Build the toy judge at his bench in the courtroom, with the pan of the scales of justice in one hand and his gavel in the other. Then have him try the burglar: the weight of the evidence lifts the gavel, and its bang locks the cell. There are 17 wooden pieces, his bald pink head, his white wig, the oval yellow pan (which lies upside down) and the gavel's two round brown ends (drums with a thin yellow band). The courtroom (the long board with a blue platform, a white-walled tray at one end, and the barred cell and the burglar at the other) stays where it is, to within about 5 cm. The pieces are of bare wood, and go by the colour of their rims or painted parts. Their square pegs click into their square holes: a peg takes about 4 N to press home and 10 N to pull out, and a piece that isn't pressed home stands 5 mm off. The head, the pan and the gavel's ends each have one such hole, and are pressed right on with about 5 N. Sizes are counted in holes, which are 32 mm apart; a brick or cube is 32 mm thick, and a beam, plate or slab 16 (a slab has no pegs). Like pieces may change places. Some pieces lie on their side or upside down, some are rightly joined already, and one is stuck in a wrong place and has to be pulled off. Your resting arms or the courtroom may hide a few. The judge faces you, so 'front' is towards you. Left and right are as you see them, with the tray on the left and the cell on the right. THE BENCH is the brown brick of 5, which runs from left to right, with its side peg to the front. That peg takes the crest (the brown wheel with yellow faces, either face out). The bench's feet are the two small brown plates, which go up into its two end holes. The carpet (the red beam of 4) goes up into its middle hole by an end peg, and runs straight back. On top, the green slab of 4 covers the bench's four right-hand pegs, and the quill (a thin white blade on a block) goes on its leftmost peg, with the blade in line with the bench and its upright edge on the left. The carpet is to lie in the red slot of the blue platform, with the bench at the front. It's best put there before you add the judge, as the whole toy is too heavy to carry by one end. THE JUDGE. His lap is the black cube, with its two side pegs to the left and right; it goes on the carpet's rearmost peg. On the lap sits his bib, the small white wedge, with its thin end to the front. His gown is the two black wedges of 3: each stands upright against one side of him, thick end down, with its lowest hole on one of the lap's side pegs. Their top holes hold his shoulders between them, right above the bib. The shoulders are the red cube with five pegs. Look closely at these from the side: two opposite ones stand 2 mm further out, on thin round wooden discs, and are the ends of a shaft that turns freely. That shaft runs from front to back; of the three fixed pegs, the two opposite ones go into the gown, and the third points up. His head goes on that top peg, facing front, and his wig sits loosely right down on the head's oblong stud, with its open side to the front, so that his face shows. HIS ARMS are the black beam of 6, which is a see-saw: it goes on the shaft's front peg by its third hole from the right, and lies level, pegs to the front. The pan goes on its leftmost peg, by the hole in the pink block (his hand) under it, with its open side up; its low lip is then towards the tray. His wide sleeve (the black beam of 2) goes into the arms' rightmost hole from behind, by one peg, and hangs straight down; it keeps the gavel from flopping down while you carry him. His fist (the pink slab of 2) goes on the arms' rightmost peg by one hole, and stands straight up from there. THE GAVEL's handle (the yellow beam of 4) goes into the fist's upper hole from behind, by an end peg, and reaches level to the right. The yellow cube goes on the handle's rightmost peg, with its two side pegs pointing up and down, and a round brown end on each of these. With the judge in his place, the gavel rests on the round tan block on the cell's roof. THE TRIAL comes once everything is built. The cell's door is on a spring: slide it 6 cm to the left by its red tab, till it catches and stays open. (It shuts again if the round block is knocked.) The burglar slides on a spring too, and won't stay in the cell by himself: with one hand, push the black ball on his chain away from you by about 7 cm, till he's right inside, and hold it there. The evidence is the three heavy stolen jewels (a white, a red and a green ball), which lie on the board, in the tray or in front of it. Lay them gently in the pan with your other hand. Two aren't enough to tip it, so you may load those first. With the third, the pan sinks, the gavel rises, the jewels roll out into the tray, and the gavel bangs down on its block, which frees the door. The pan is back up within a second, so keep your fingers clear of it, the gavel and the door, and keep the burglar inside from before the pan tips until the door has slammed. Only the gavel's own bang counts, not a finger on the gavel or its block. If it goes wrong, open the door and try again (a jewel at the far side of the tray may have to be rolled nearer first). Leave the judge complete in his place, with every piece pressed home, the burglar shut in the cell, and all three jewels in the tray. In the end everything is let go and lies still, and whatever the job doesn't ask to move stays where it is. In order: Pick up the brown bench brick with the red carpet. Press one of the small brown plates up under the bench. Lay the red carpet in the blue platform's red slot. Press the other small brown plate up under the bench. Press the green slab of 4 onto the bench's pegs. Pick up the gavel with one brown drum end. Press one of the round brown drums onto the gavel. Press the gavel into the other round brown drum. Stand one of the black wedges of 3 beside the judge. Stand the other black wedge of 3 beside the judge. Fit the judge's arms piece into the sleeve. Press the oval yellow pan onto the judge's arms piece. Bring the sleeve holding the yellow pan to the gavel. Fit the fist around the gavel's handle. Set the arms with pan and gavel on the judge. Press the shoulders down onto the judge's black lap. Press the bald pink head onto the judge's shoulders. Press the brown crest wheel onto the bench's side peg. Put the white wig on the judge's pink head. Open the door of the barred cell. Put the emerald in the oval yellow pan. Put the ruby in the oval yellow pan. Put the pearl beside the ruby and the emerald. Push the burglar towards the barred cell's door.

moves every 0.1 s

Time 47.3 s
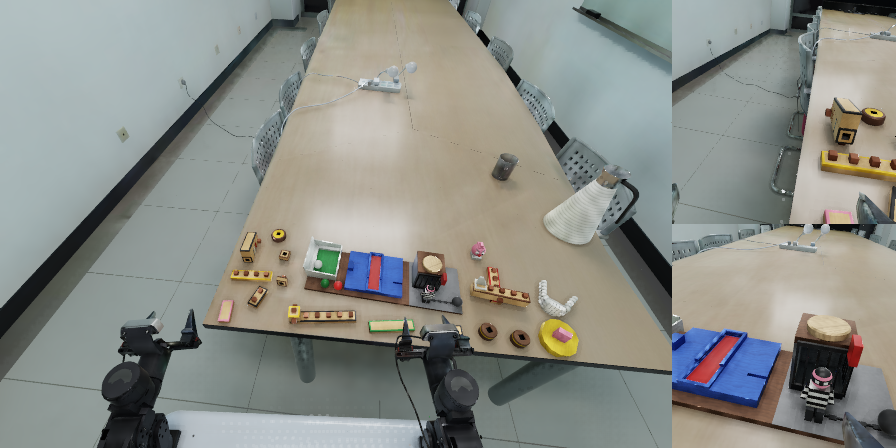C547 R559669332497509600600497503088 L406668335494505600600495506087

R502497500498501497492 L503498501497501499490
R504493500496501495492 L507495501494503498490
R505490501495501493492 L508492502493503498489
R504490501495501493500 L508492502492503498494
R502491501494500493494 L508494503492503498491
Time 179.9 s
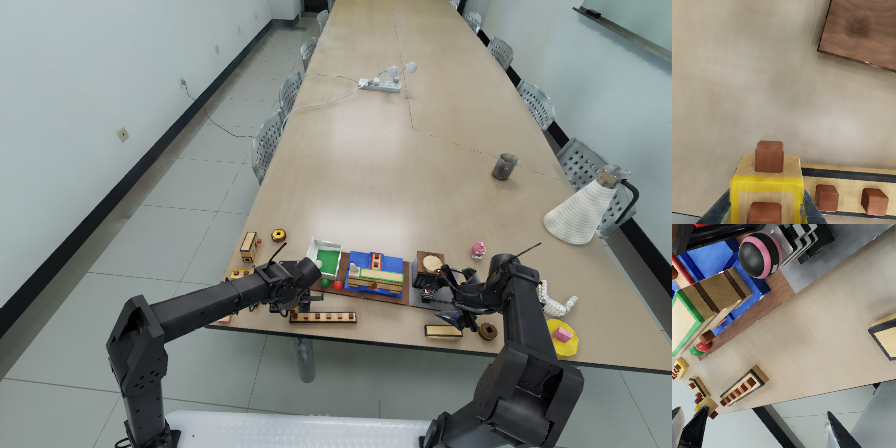C547 R568673344447578534544559432070 L475689350498594534600501503031

R526494495516492497500
R529494493518492496500
R525495494515494496500
R524495493516493495500
R528495492518493494500
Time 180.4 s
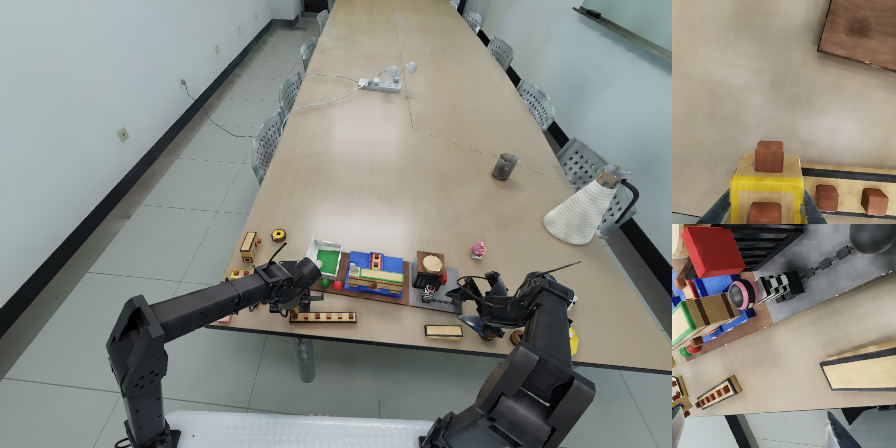C547 R582673340450574546554567450070 L475689350498594534600501503031

R523496493515494495500
R522495492515494493500
R526495489517494492500
R522495491514496493500
R520495491515495492500
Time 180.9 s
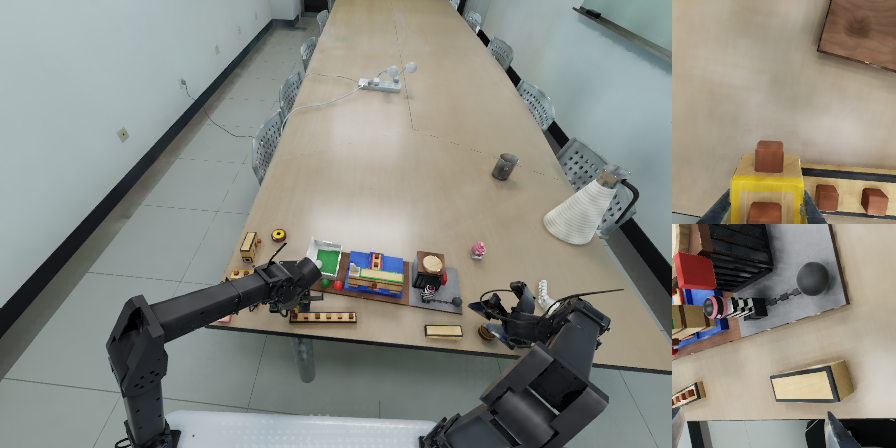C547 R595674334456570556565568465070 L475689350498594534600501503031

R524495488518495490500
R520495491514496492500
R520496491514496489500
R524496488516496487500
R531497483518497483500
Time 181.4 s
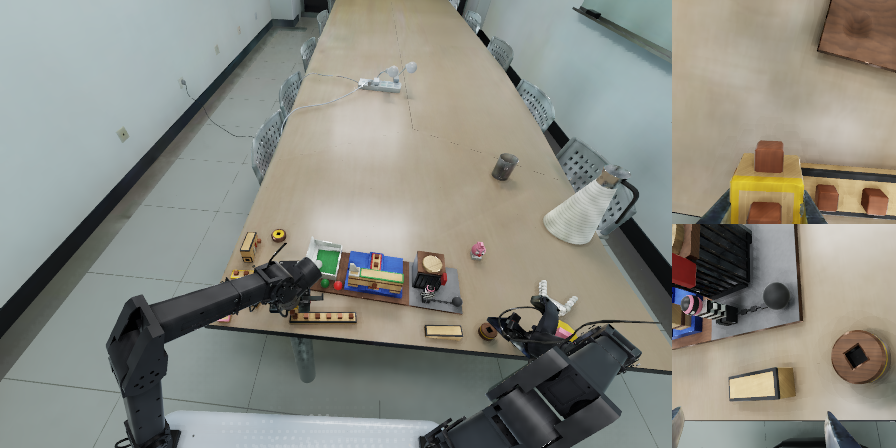C547 R606675327466566567577560480070 L475689350498594534600501503031

R530498483518496482500
R528499482517497480500
R527500482516497480500
R527501483515497479500
R527503484514497478500
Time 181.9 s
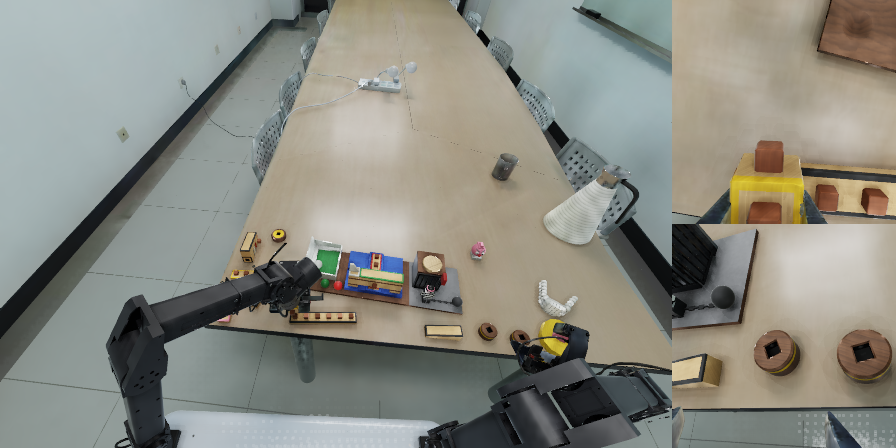C547 R619678316482560578592538491070 L475689350498594534600501503031

R527510488512498477500
R527515492512498477500
R525518496511498478500
R521516499509498480500
R515508501507498484500
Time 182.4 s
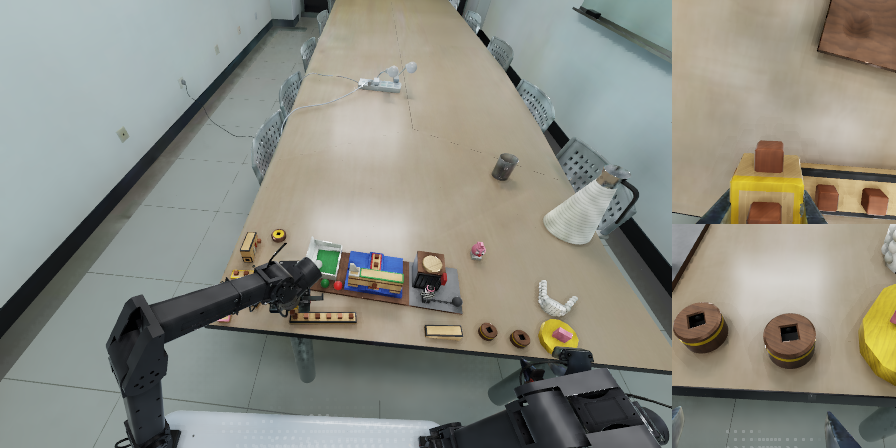C547 R629689312498555584599510496070 L475689350498594534600501503031

R511504507506499489500
R507503511506499493500
R506503512506499495500
R504501511505499496500
R503497508505499497500
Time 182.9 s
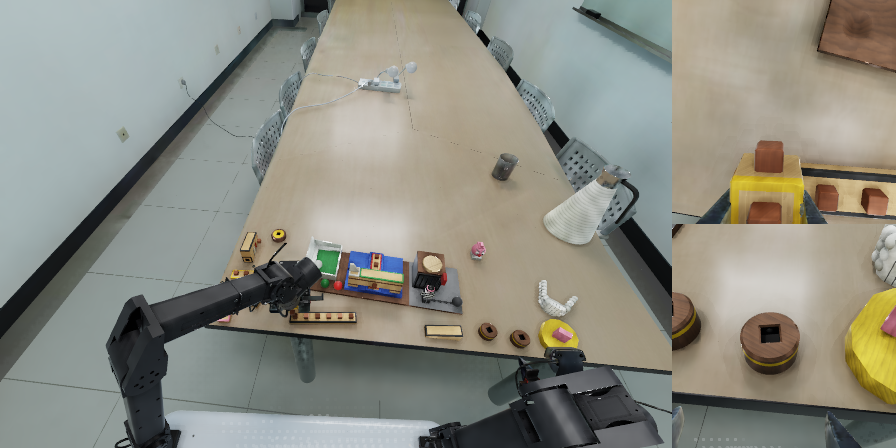C547 R632693315502553585600501497070 L475689350498594534600501503031

R502496508504499498500
R501497508504499499500
R500497510504499500500
R501498510504500500500
R501497509503500499500
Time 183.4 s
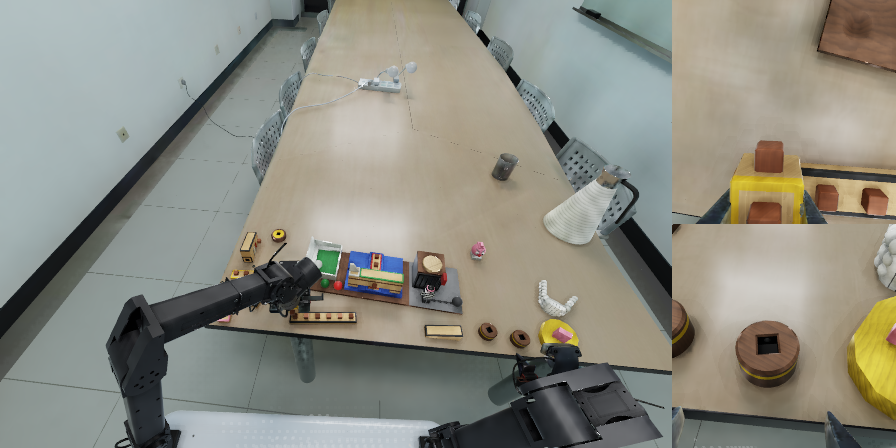C547 R632695318503552586600500497070 L475689350498594534600501503031

R501496506503499499500
R501495503
R501495502
R501495502
R501495502
R501494502
R501494502
R501494502
R501494502
R501494502
R501494502
R501494502
R500495502
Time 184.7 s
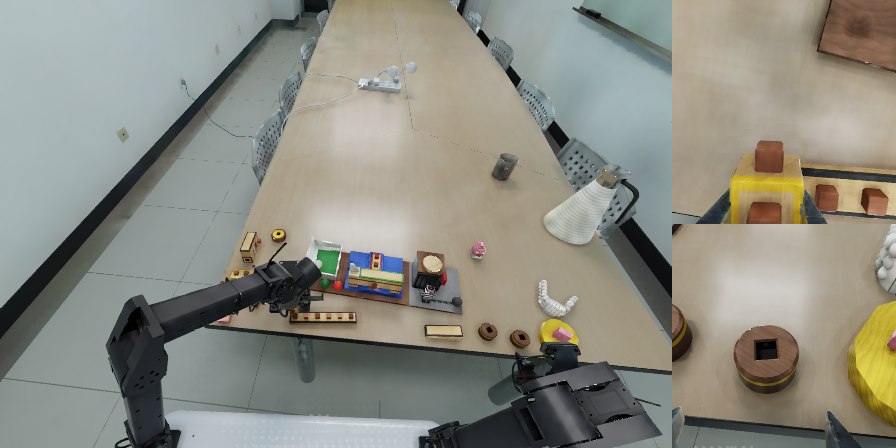C547 R632695318503551586600500497070 L475689350498594534600501503031

R500496502
R500497501
R500497501
R500497501
R501497501
R500497501
R500498501
R500498501
R500498501
R500498500
R500498501
R500498501
R502495494501497500500
R504493488500494500500
R503494486500493500500
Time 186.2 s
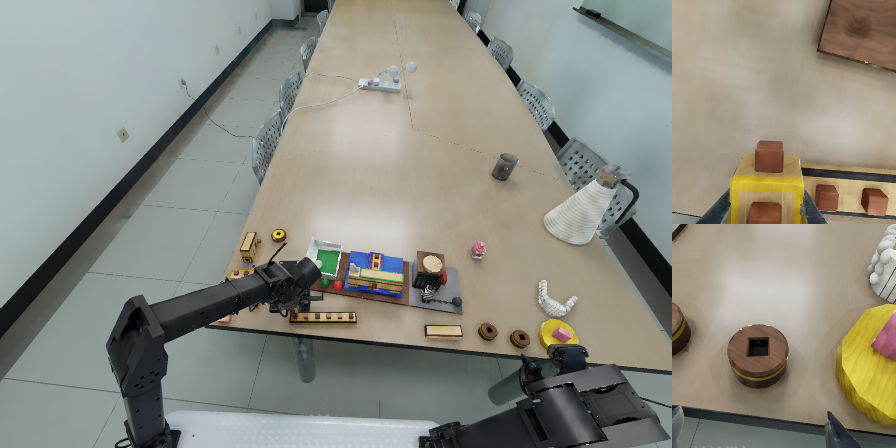C547 R634693316500551586600499501070 L475689350498594534600501503031

R498497491500495501500
R497498499501494500500
R498498504502493500500
R498500506502495500500
R497501508502497501500
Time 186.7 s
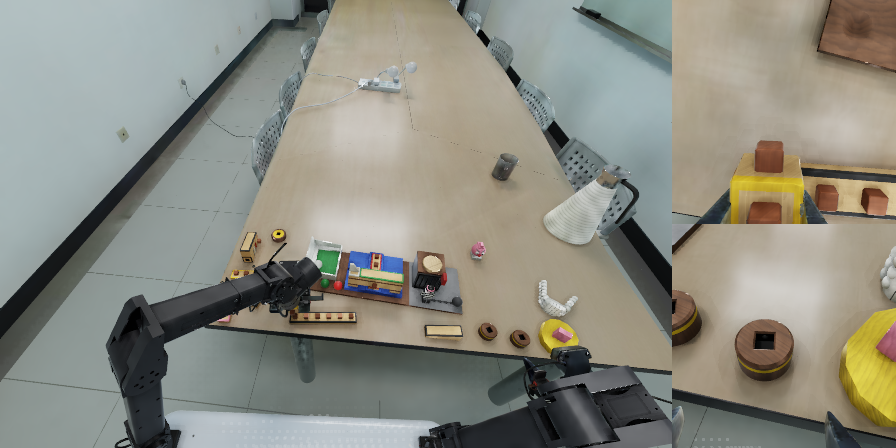C547 R634693316493551586600499509070 L475689350498594534600501503031

R498502508
R499503508
R499503508
R498501505
R499500502
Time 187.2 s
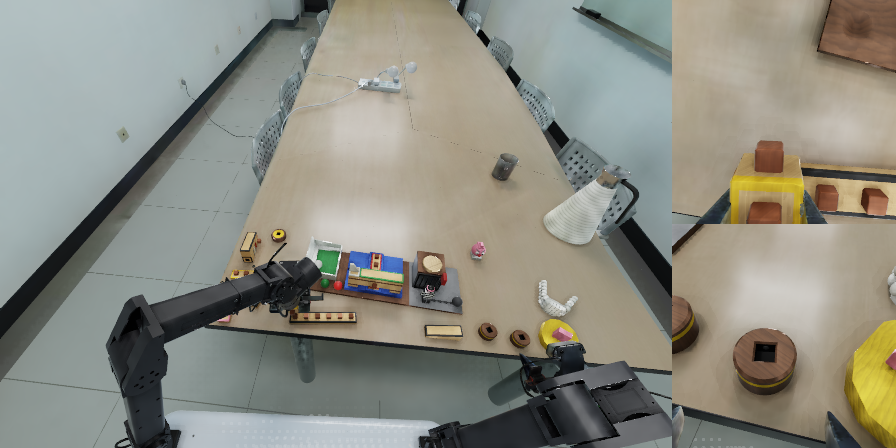C547 R634694318492551586600499510070 L475689350498594534600501503031

hold
hold
R498504509
R498509517
R499507514
R500506512
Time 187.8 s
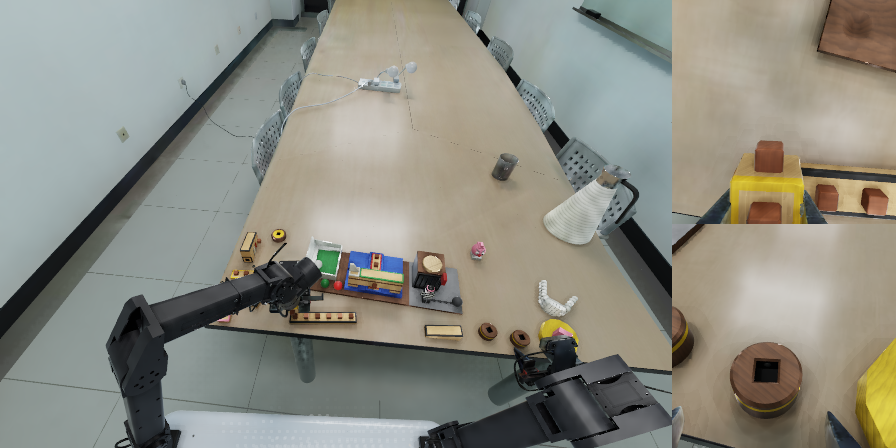C547 R633696323491550586599499510070 L475689350498594534600501503031

R500506511
R499507511
R500506509
R501506508
R501506507
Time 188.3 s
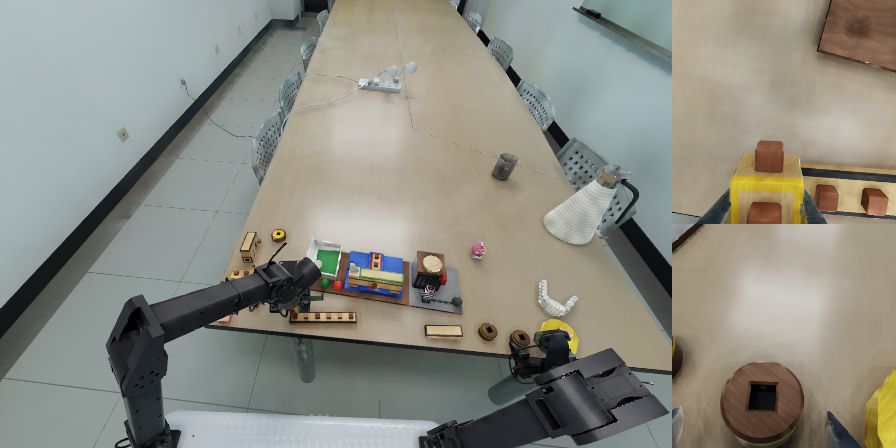C547 R633698328491549587599500510070 L475689350498594534600501503031

R501506505
R501506505
R500506506
R500505504
R501504502
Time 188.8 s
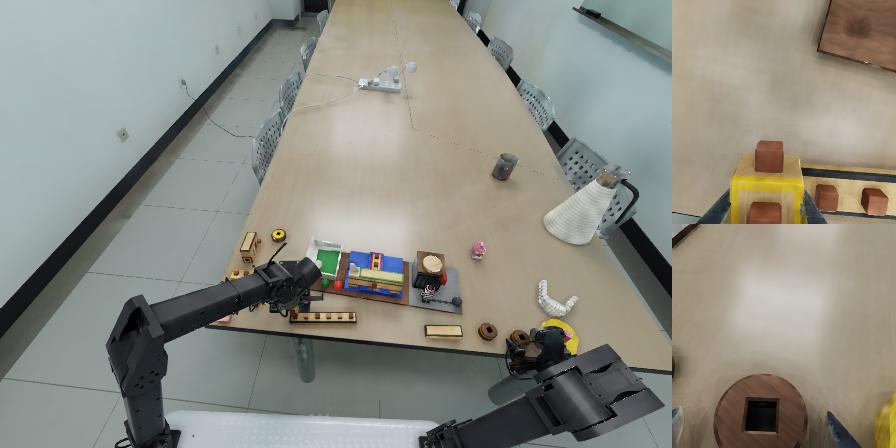C547 R632700330491549587599500510070 L475689350498594534600501503031

R502503500
R501503500
R501502500
R501502500
R501502500
R501502499
R501502499
R501502499
R501502499
R501502499
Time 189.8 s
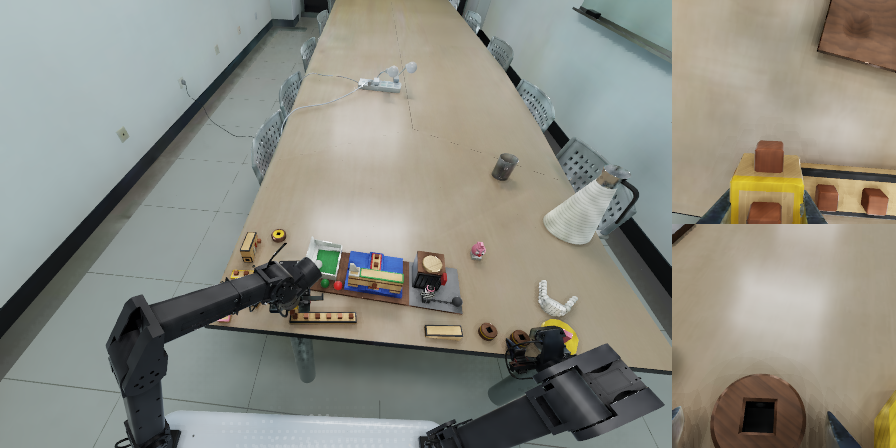C547 R632700330491549587600500510070 L475689350498594534600501503031

R501502500
hold
R500501500500500500460
R500501500500500500460
R500500500500500500460
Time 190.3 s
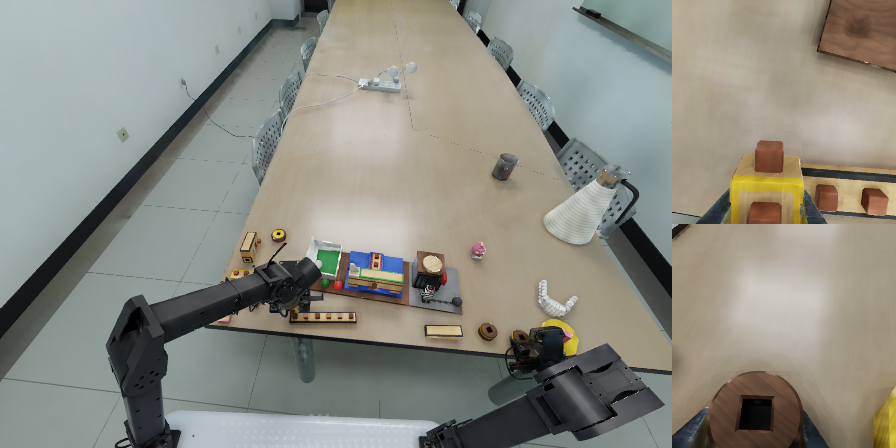C547 R633701330492550586600500510043 L475689350498594534600501503031

R500500500500500500460
R500500500500500500460
R500500500500500500460
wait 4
R500490500 L501491500500500499490
R500480500 L501481500499500498490
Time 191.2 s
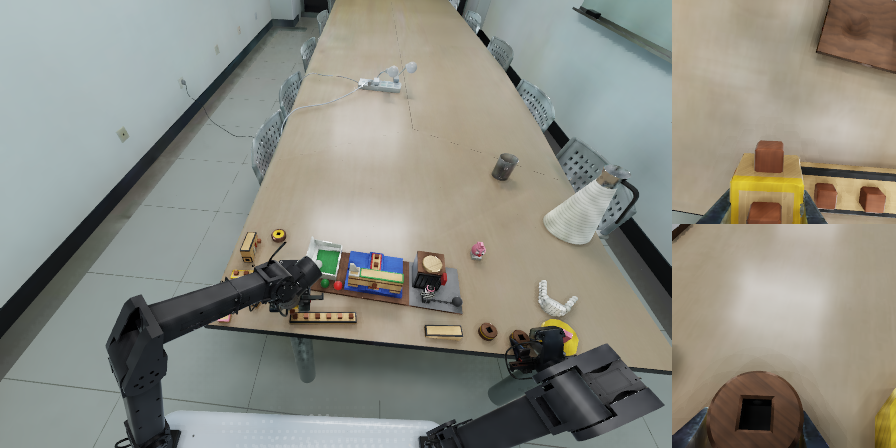C547 R632699330492550586600500509043 L475687350498594534600501503031

R499468503 L504481500498497494490
R498462506501499501490 L506486500496495490490
R497469506 L505493500496495490490
R491477516502497504490 L506492500496495490490
R485482527504495506490 L508490501496495488490
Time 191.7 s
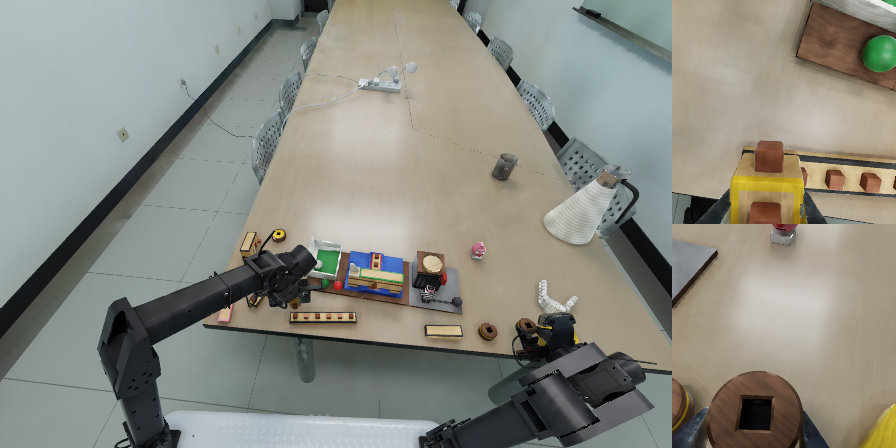C547 R631687335489549586599502512043 L477681351508595530599488509031

R482482534506494507490 L509489502495494487490
R490485522505497505490 L506493502497496491490
R489485521505496505490 L507492501497496491490
R485484526505495505490 L508490501496496489490
R479481534506493506490 L509487502496495487490
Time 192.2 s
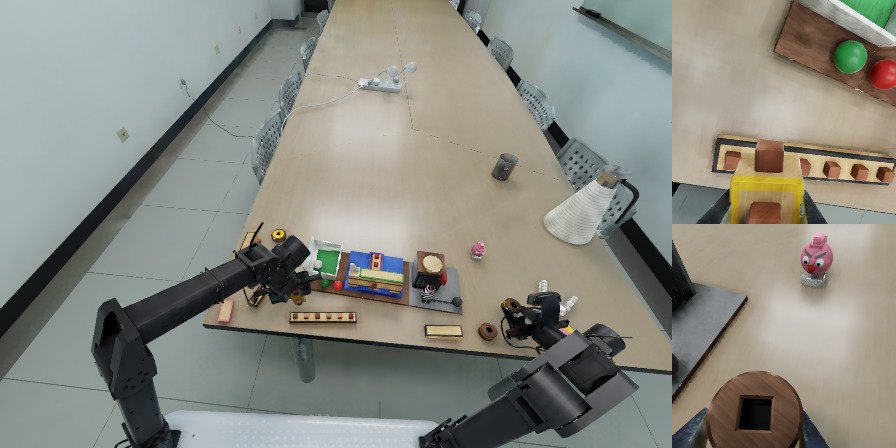C547 R624683347478544587598510519043 L479677352520594526595475518031

R486486523505495505490 L507490502497496491490
R485486521504495506490 L507490502497496491490
R481487524504494507490 L507488501496496489490
R474484530505492508490 L508485502496495487490
R482487521504494505490 L507488502497497490490
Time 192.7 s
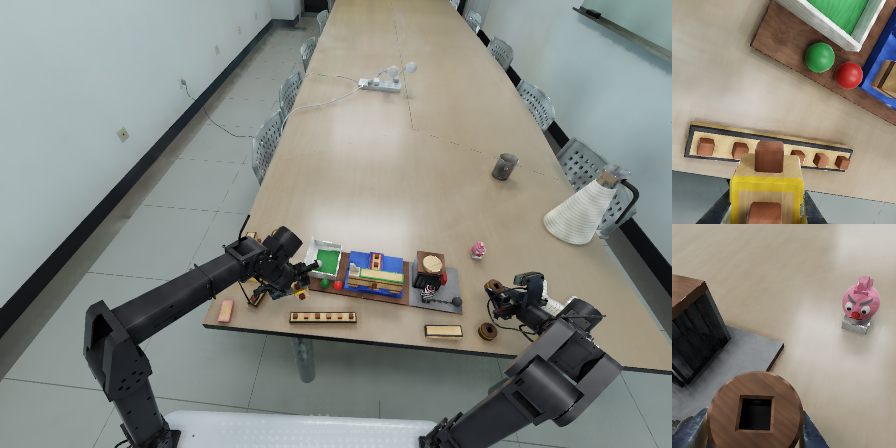C547 R614678358466537586594518529043 L481672353532592524589463526031

R482486518504494504490 L508487502497497490490
R477485520505492504490 L507486501496497489490
R470483524506490504490 L508482502496496487490
R479486517505492502490 L507486502497497490490
R479485514505492501490 L507485502497497489490
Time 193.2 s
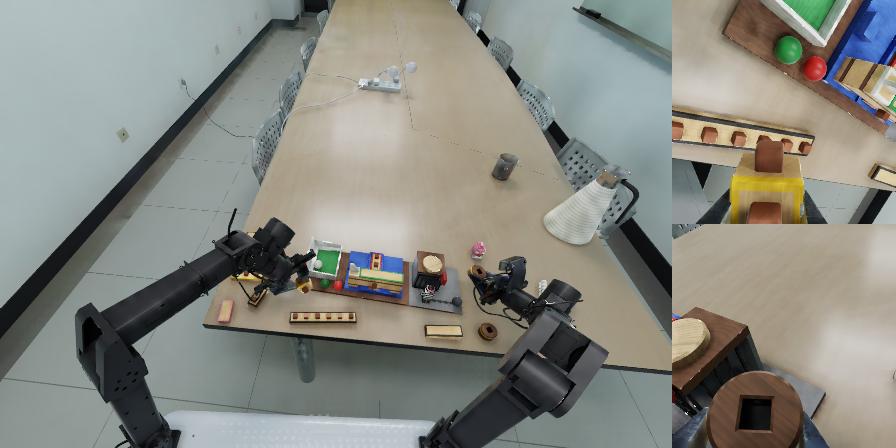C547 R605674366456532584590521539043 L483666354542588522582453532031

R474484515506491500490 L507482501496497488490
R466481518507489500490 L507478502495497486490
R477483512506492499490 L507484501497498490490
R477482509507492498490 L506484500496499489490
R472480510509490496490 L506479500495498487490
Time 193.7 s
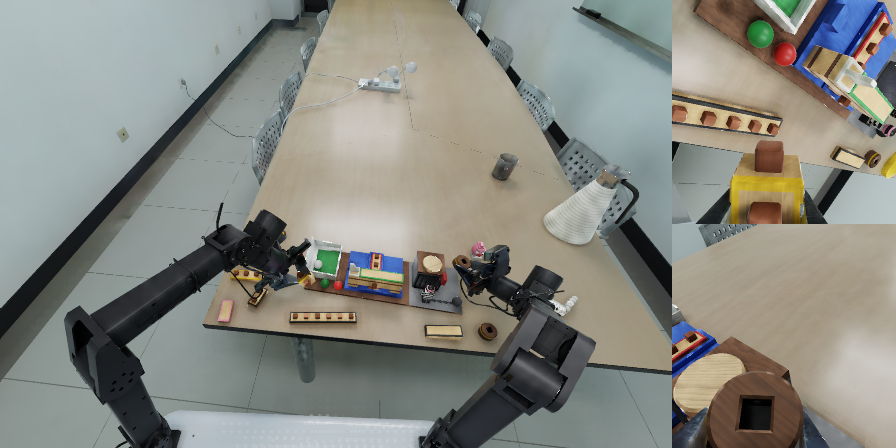C547 R592669373445527579584518552043 L485659354554582519572443539031

R465477512510488496490 L506474501495498485490
R465477509511488495490 L506472501496498485490
R466476507513488494490 L506472500495499485490
R471479504512489494490 L505476499496499487490
R470480502513489493490 L504478499496500488490
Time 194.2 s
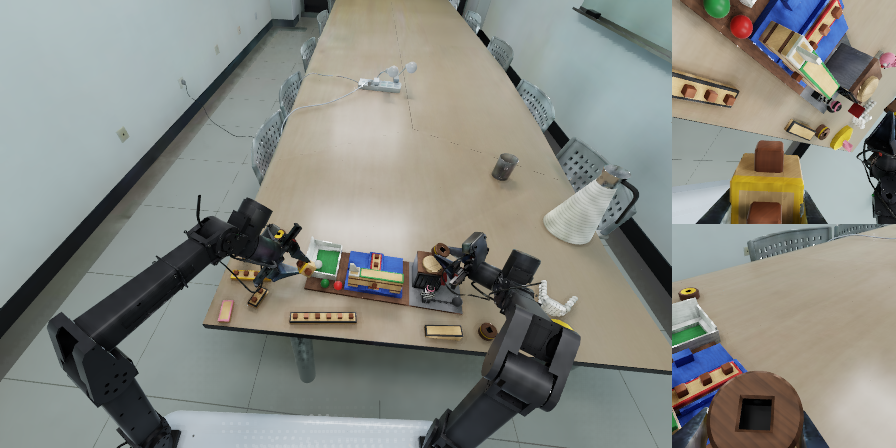C547 R577662377433520572574504567043 L486648355568571517558433546031

R468479500514489492490 L504477498496500488490
R474481500512491493490 L504483499497500490490
R474481498513491493490 L504484498498501491490
R470481497515490491490 L503485499498501492490
R465477495519488490490 L502489499498501494490
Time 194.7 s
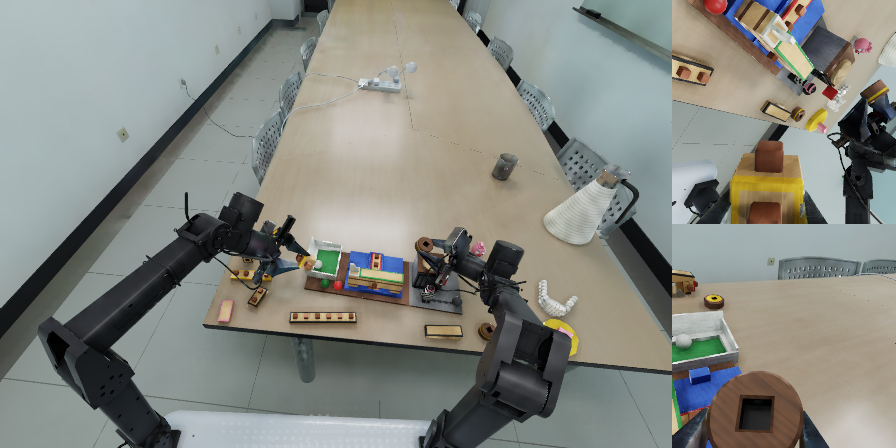C547 R565656377426517565564486576043 L486643355575564515551429550031

R466477494520487490490 L503492499499501496490
R469478493520489490490 L503495498499501497490
R470479491520490490490 L503496498499502497490
R471479490521490490490 L503497498500502498490
R471481490521490490490 L502497499
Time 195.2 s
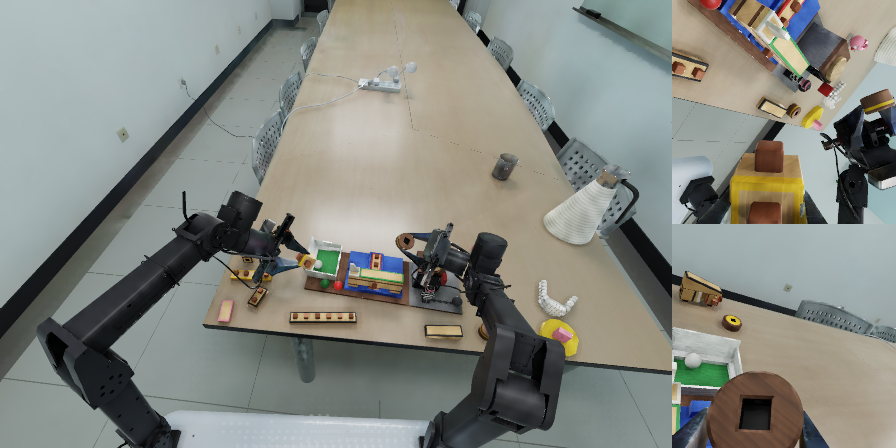C547 R548647373417511554544453577043 L486641355576563515549429550031

R470482490521490491490 L502498499
R469482490521490491490 L502498499
R468483490521491492490 L502498499
R467484490521492492490 L502498499
R466486492522493493490 L502498499
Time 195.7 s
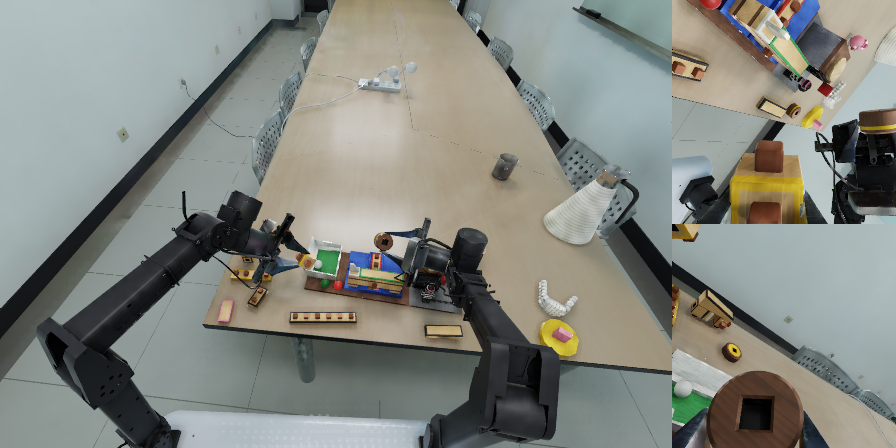C547 R533641368410507543525428565043 L486641355576563515549429550031

R465487494522494494490 L502498499
R477491497516497496490 L502498499
R476493500514498497490 L502498499
R470495503514499498490 L502499500
R464496503514498499490
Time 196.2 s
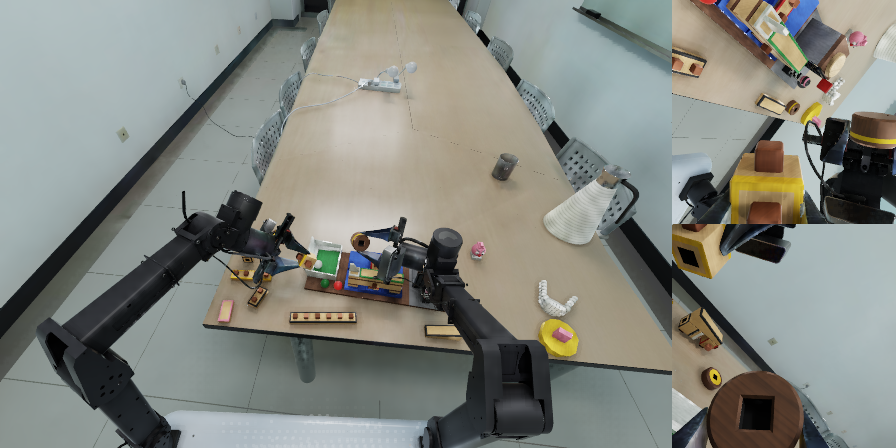C547 R517639367407503536517414549043 L486640354577562514549429550031

R466501509510502501490
R467504513506504504490
R467506515503505505490
R480501511502504504490
R480502511500506506490
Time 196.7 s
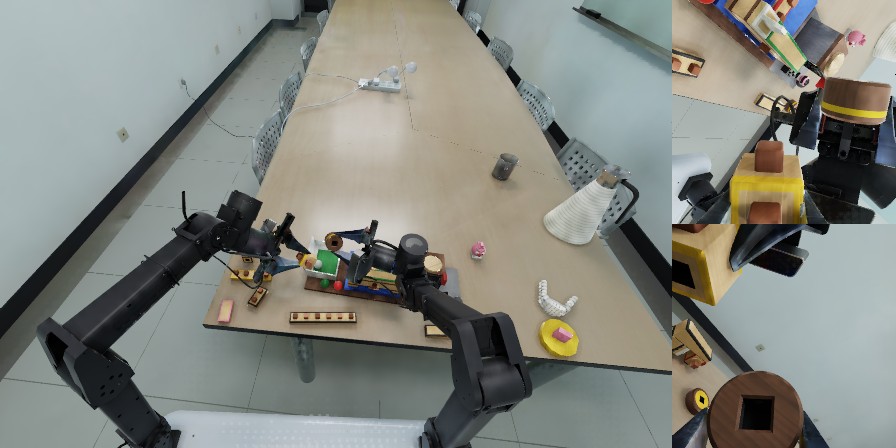C547 R503643370408497538521413544043 L487640354577562514549428550031

R475506512498507509490
R469511513495507511490
R473508510495507512490
R477504508496507512490
R481501504497505512490
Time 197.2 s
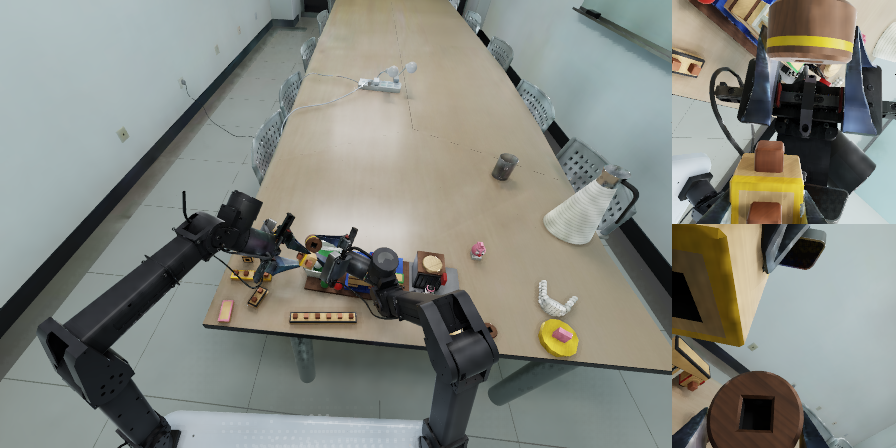C547 R489650374412489546536421550043 L487640355577562514549428550031

R485500502498504511490
R488498498498504510490
R489496495498504509490
R496491491500503506490
R503488490501503504490
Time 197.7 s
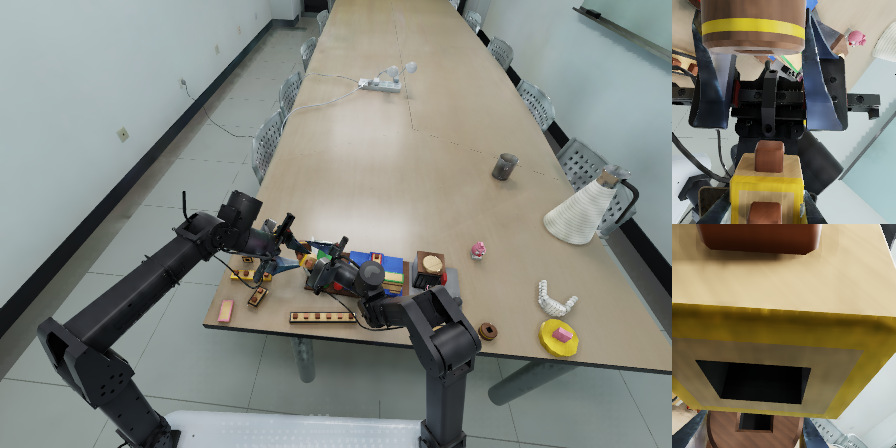C547 R483653371415483549545428553043 L487640355577562514549428550031

R506486491502502503490
R504484492502502503490
R503487494502502502490
R503488494
R504490495
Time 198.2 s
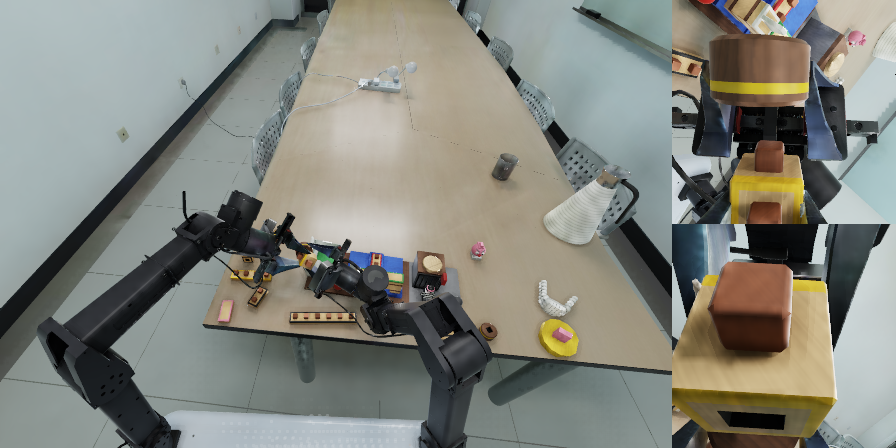C547 R485649367415481549546428552043 L487640355577562514549428550031

R503490495
R503491496
R502492498
R502493500
R502494501
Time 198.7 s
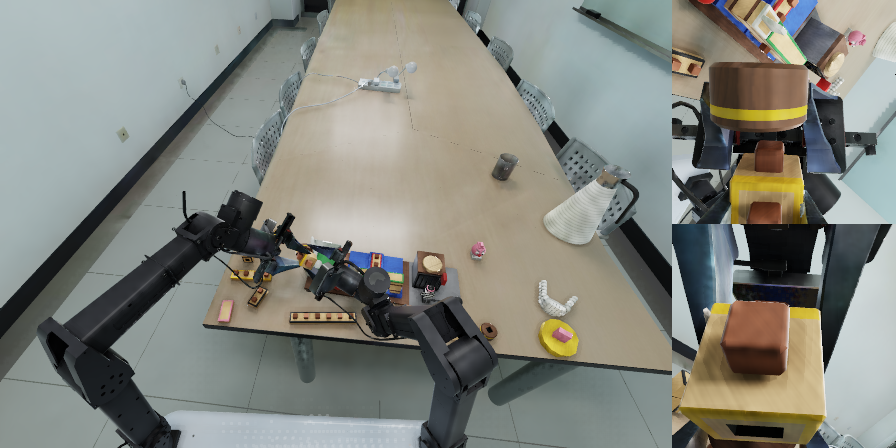C547 R485648365415482549546428552043 L487640355577562514549428550031

R502494501
R502494502
R502494502
R502493501
R502493501
R502494502
R502494502
R502493501
R502493502
R502494502
R502494502
R502493501
R502493501
R502494502
R502494502
R502493502
R502493501
R502494502
R502494502
R502493501
R502493502
R502494502
R502494502
R502493502
R502493502
R502494501
R502494502
R502493502
R502493502
R502493502
R502493502
R502493502
R502493501
R502493502
R501494501
R501495501
R501495501
R501495501
R501495501
R501495501
R501495501
R501495501
R501495500
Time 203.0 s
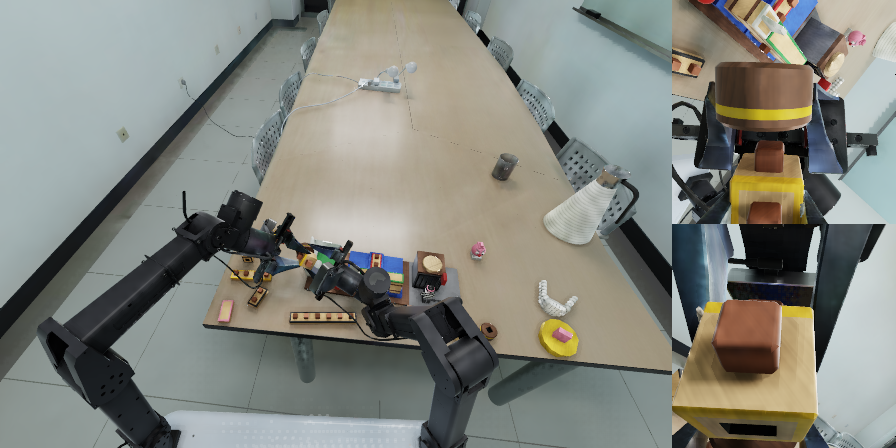C547 R485648365416481551547428551043 L487640355577562514549428550031

R501496500
R500497500
R500498500
R500498500
R500497498501500502490
R499495496501499503490
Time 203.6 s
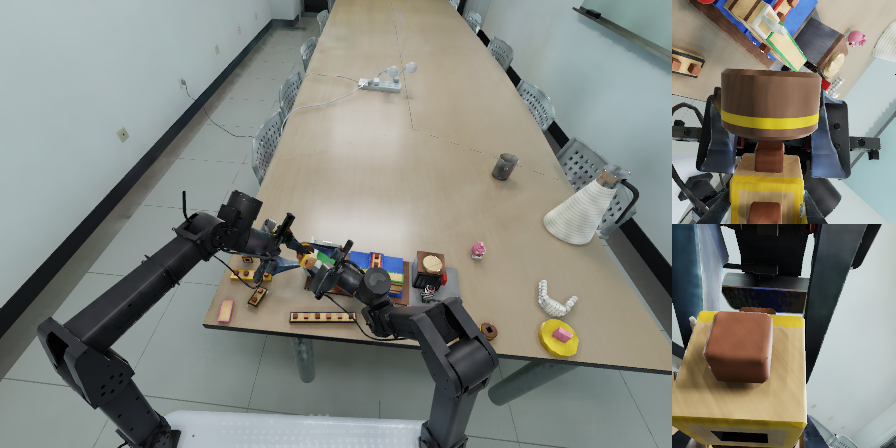C547 R485646365416479550548428550043 L487640355577562514549428550031

R500496496
R500499497
R501500497
R501499497
R500500497
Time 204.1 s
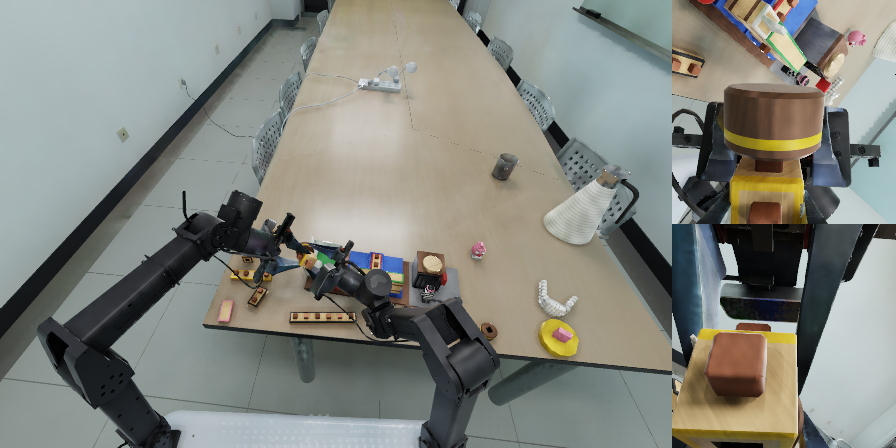C547 R485645364416478550549428550043 L487640355577562514549428550031

R499501497
R499499498
R499497499
R502497500
R503497500
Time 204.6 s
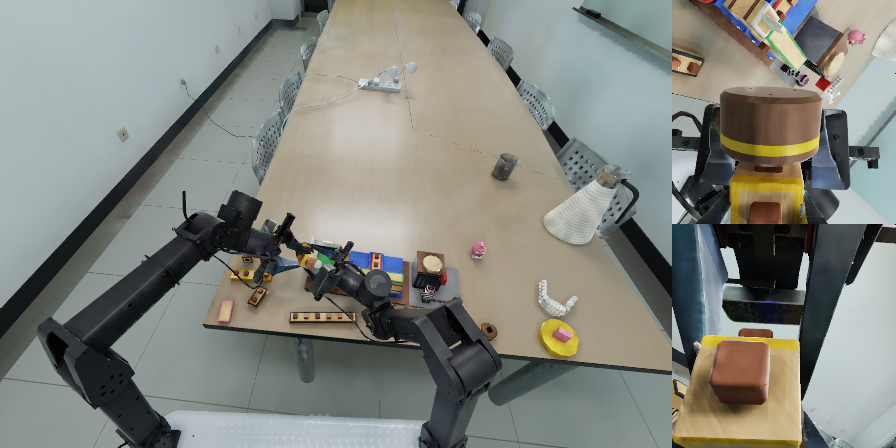C547 R485645363416478550549428550043 L487640354577562514548428550031

R504500499
R503503497
R499503496
R496502496
R496499498
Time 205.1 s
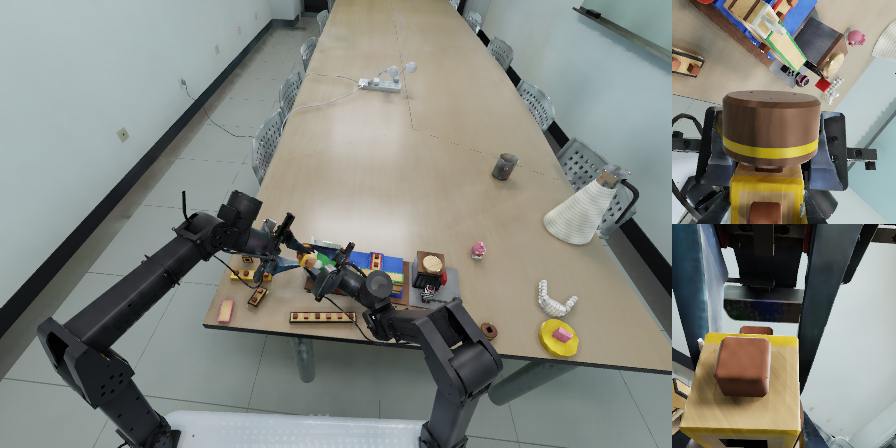C547 R486645363417478551549429550043 L487640355577562514548428550031

R496496499
R499496499
R502496499
R503498498
R502501497
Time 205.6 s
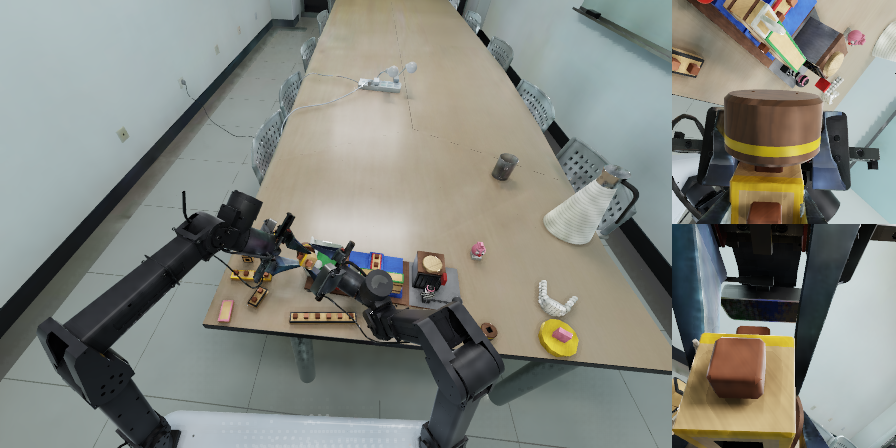C547 R486645363416478550549429550043 L487640355577562514548428550031

R500500497
R498499498
R497493492503497501490 L495504506500497502490
R496489488504496502490 L492508511501495504490
R496487486505495502490 L491509513502494505490
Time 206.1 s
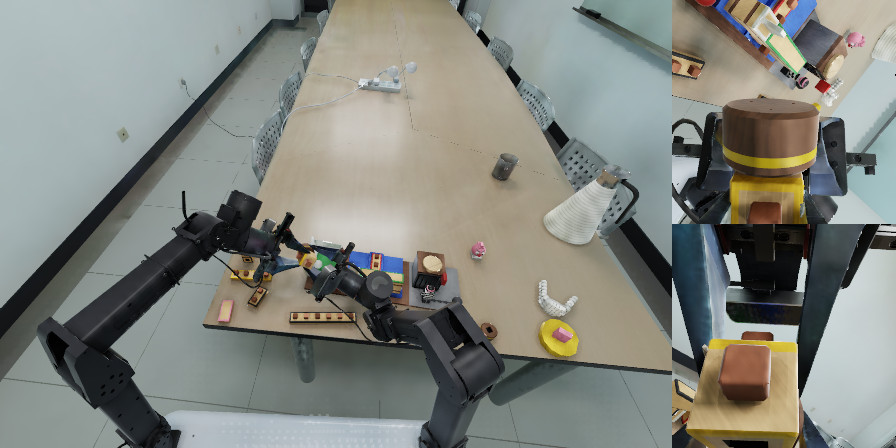C547 R486645362416478550549428550043 L486640355577562515548428550031

R495486485506495502490 L490510514502493505490
R495484483507493502490 L488511517502492506490
R494482482508493502490 L487512519503491507490
R494480481509492502490 L487513520503491507490
R494479479509492502490 L485514522504490508490
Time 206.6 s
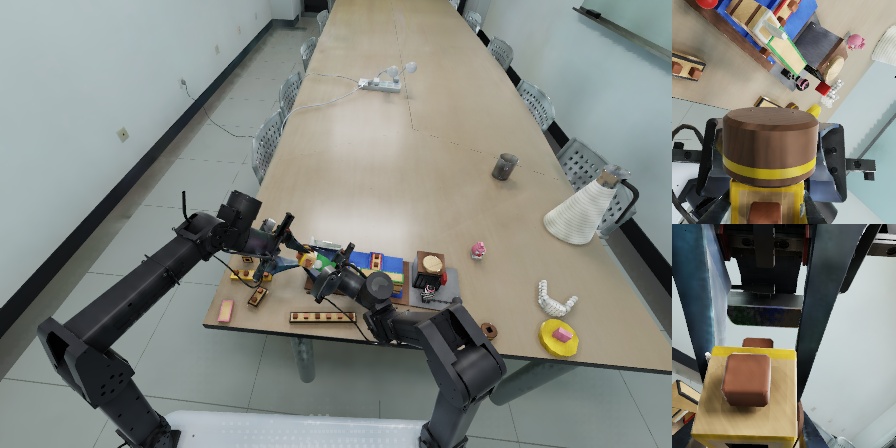C547 R486645361416478550549429550043 L486641355577562515548428550031

R493478478510491503490 L485514522504490508490
R493480479509491503490 L484513523505490509490
R493480479509491503490 L484513524506490509490
R492479479509491503490 L485513523505490509490
R492479478509490503490 L485513522504490508490
R492479479509491503490 L485513523504490508490
R492479479509491503490 L484513523505490509490
R493479479509491503490 L484513523505490509490
R493480479509491503490 L484513523504490509490
R492480479509491503490 L485514523504490509490
R493479479510491503490 L484514523505490508490
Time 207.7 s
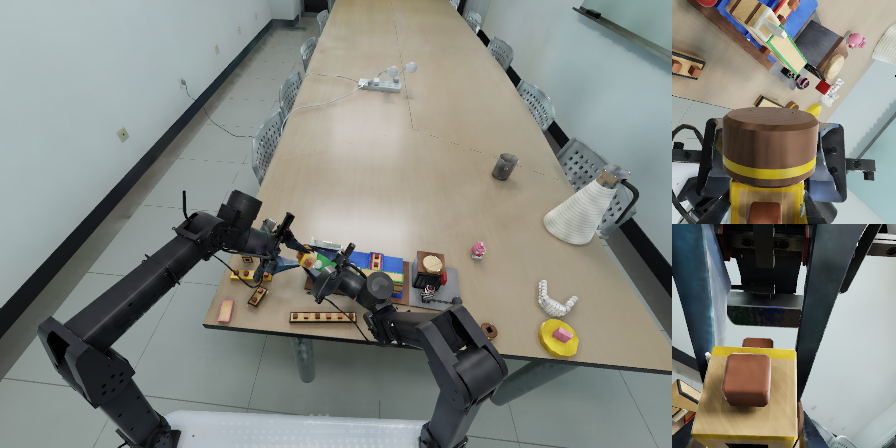C547 R486645361416478550549429550043 L486641355577562515548428550031

R492480479510491503490 L484514523505490508490
R492479479510491503490 L485513523505490509490
R492479479510491503490 L485513523504490509490
R493479479510491503490 L484513523504490509490
R492479479509491503490 L484514523505490508490
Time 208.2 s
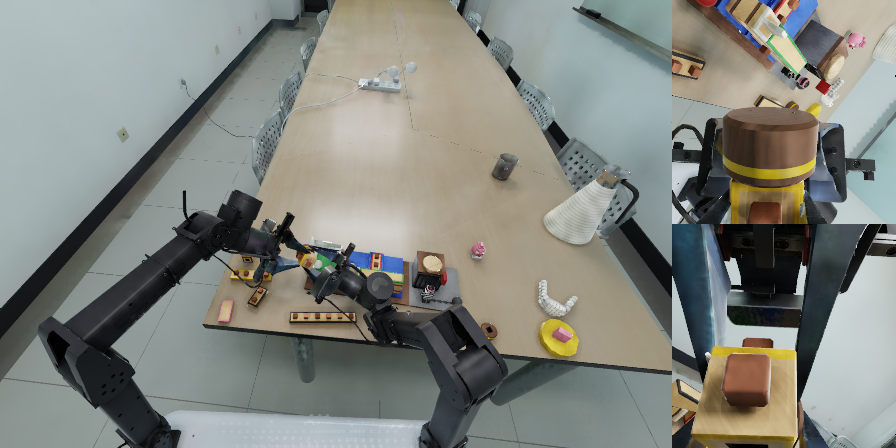C547 R486645361416478551549429550043 L486641355577562514548428550031

R492479479510491503490 L484514523505490508490
R492480479510491503490 L484514523505490508490
R493479479510491503490 L484513523504490509490
R493479479510491503490 L485513523504490509490
R495485486507493502490 L489510516503493506490
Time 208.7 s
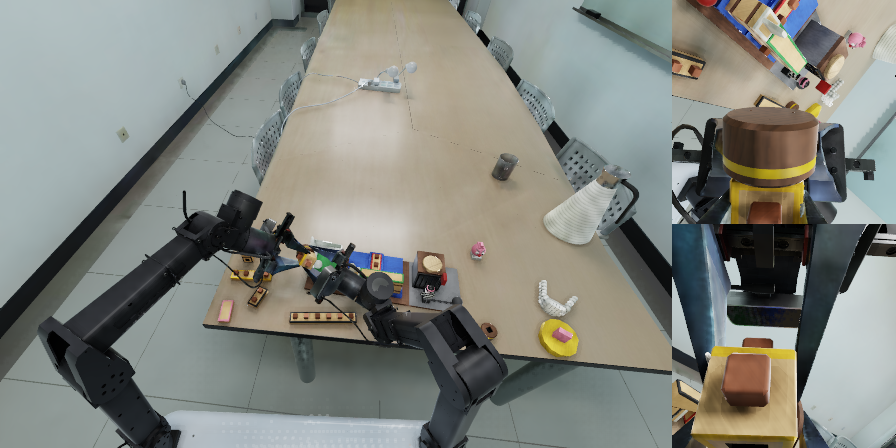C547 R486645361417478551549429550043 L486641355577562514548428550031

R497491492504496501490 L494506509502496503490
R498495495502497501490 L497503505501498502490
R499498499501499500490 L500501501500500500490
R499497499
R499497498 L499501502
R499497498501499501521 L499502502
R499497498501499501521 L499502502
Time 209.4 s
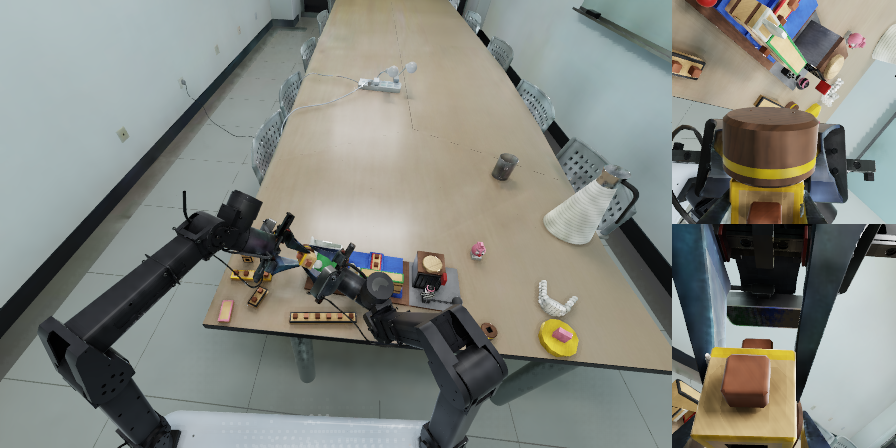C547 R486644361417478550549429550052 L486641355577562515548429551031

R499497498501499501518 L499502502
hold
hold
hold
hold
